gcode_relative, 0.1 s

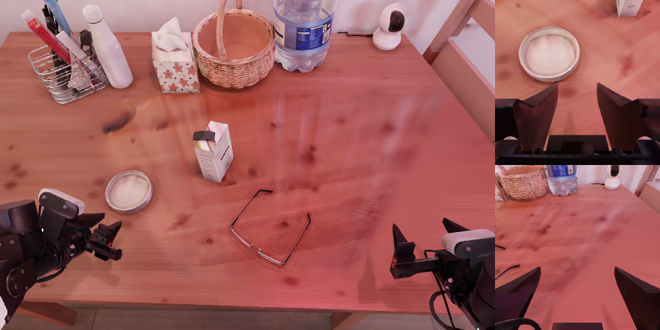R 224 -276 129, 89 12 -44, 11 -99 -5, 88. L 269 273 90, 65 -33 -69, -42 -91 3, 39. Camera -2 5 713, 53 1 -85, -2 -100 -3

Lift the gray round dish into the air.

T2 G91 G1 X8.0 Y-0.7 Z-4.5 A1.1 B1.4 C-2.9 S38.0
